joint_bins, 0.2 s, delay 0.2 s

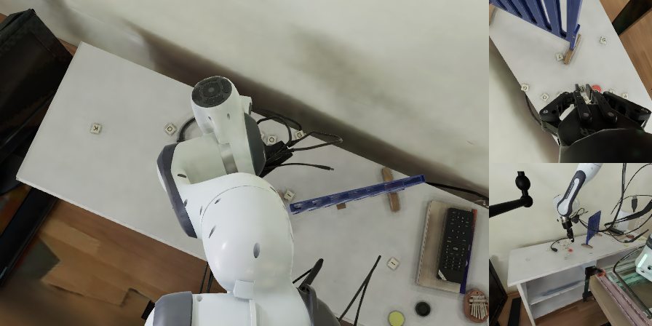R joints 13 47 11 -106 -26 133 -20, 508 189 65, -19 -26 -95, -89 45 5, 22. Camera 381 127 1266, 12 6 -99, 43 -90 0

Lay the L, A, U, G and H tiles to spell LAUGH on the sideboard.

145 125 126 119 93 143 116 0
